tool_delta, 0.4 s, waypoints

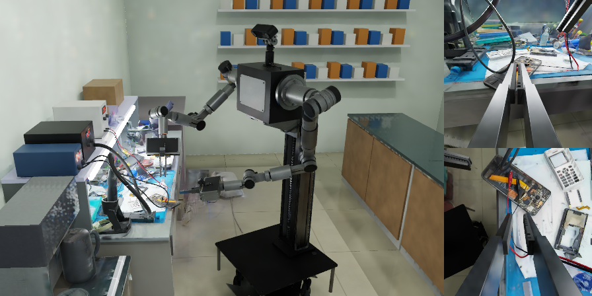R -281 756 1706, 1 89 -46, -100 0 -4, 14. L -179 798 1602, -98 17 7, 7 0 100, 2. Base. Camera 861, 0 34 94, 100 0 0

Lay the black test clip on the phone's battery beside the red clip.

done
